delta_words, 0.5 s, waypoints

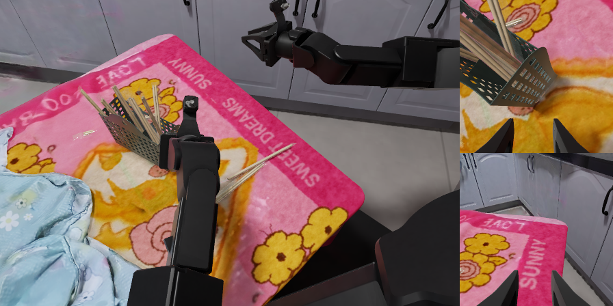R 46 528 709, -80 22 57, 59 3 81, 25. L -108 599 433, -30 70 65, 95 28 14, 29. Camera 739, 0 82 57, 100 0 0

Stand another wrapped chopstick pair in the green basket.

R right 57 up 3 away 69 tipnear 3 cw 8 tipright 4 open 1 L right 61 away 27 tipnear 7 cw 13 tipright 1 open 1
